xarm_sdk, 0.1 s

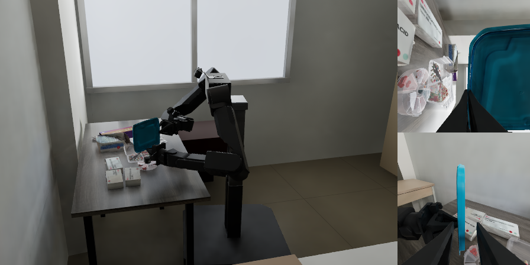R 419 127 200, 70 72 0, 72 -70 0, 33. L 467 205 130, 73 -68 0, 0 0 100, 1. Base. Camera 298 1878 829, -5 -94 -34, -100 5 0
right.set_servo_cartesian([419.1, 126.9, 200.1, 175.0, -89.8, 51.0])
right.set_gripper_position(284)
left.set_servo_cartesian([467.4, 204.7, 130.3, 90.2, 0.2, 47.2])
left.set_gripper_position(10)
base.move(0.0, 0.0, 0.0)

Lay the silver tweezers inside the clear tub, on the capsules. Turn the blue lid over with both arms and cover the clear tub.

right.set_servo_cartesian([418.5, 129.6, 202.3, 257.6, -89.9, -31.3])
right.set_gripper_position(287)
left.set_servo_cartesian([467.5, 204.7, 130.4, 90.2, 0.1, 47.1])
left.set_gripper_position(0)
